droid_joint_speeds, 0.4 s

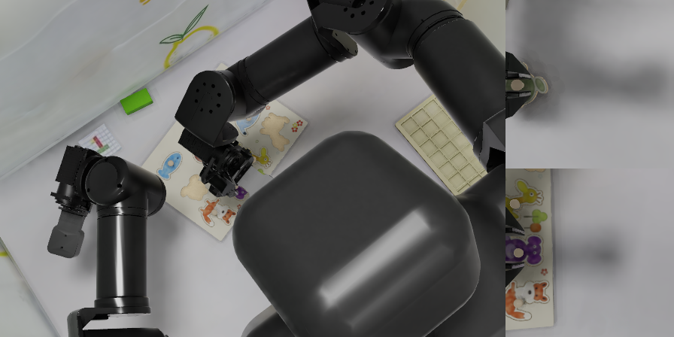R joints -62 -12 113 -77 28 -30 60, 262 -4 61, -20 -6 -98, -26 97 0, 27. L joints -17 15 -39 -78 131 -70 70, 397 210 28, 0 0 -100, 79 61 0, 11. Camera 115 66 1236, 13 -9 -99, -59 -81 0

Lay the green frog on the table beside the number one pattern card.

[0.02, 0.01, -0.01, 0.02, 0.01, -0.01, 0.00, 0.74, 0.01, 0.00, 0.00, 0.00, 0.02, 0.00, -0.01, 1.00]
